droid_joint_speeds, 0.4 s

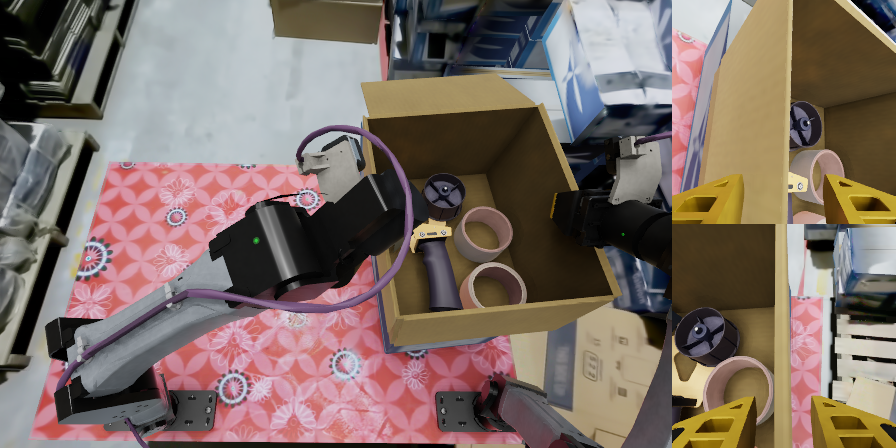R joints -18 68 100 -79 -20 -13, 260 -333 371, 71 13 -69, 10 -99 -9, 23. L joints -66 105 128 -66 -30 -76, 258 -69 373, 71 -38 -59, 11 -77 62, 35. Camera -7 2 850, 43 -2 -90, 0 -100 2

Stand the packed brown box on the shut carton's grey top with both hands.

[0.03, 0.03, 0.01, -0.01, 0.02, 0.02, 0.35, 0.00, -0.01, -0.01, 0.03, -0.01, -0.03, 0.36]
